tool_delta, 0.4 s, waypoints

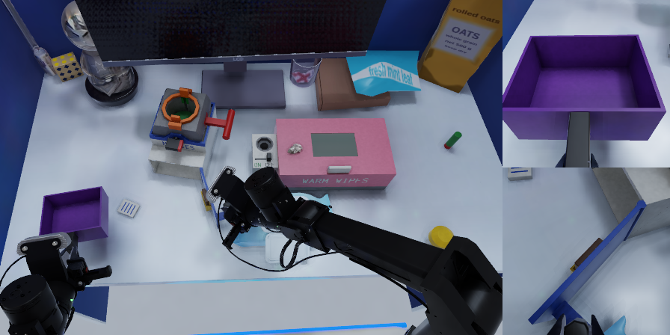R -34 771 310, -61 70 37, 52 0 86, 17. L -326 731 198, -17 52 84, 98 0 20, 14. Camera 851, 2 89 46, 100 -2 0

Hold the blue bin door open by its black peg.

R496507499501500499485 L500500500500500500486
